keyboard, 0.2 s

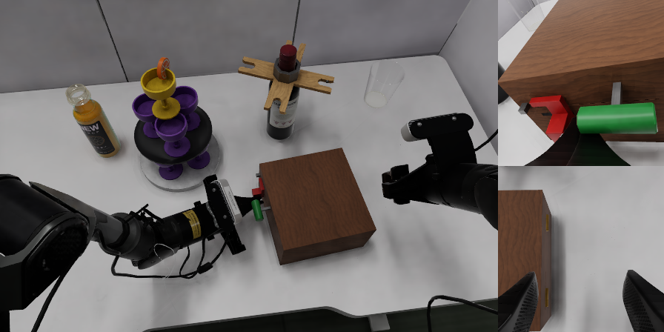R 250 517 289, -11 82 56, 98 0 21, 59. L 11 646 305, 77 40 49, 39 32 -86, 0. Camera 694, 0 86 51, 100 0 0

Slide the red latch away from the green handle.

L> a2 w8
